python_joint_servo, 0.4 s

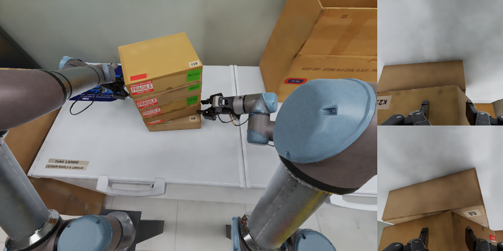R joints 84 -66 129 -171 -32 -68, 530 -4 112, 26 82 -50, -95 31 0, 55. L joints 101 -54 91 -105 -147 116, 609 326 113, -5 -87 -49, 100 -5 0, 56. Camera 63 12 769, 49 5 -87, 6 -100 -2
right.servo_j([1.462, -1.153, 2.243, -2.977, -0.567, -1.185])
right.gripper.move(0.055)
left.servo_j([1.756, -0.941, 1.585, -1.835, -2.567, 2.028])
left.gripper.move(0.056)

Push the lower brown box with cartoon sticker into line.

right.servo_j([1.487, -1.146, 2.268, -3.086, -0.601, -1.093])
right.gripper.move(0.056)
left.servo_j([1.728, -0.923, 1.564, -1.789, -2.567, 2.073])
